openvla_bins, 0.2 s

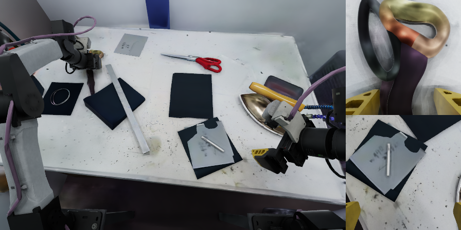R 235 57 423, -43 3 90, 61 -73 32, 94. L -367 -223 750, -1 -6 100, 100 -6 1, 54. Camera 555, -2 -48 -88

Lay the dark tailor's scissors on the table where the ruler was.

128 128 128 128 128 128 255 126 123 125 129 128 128 34
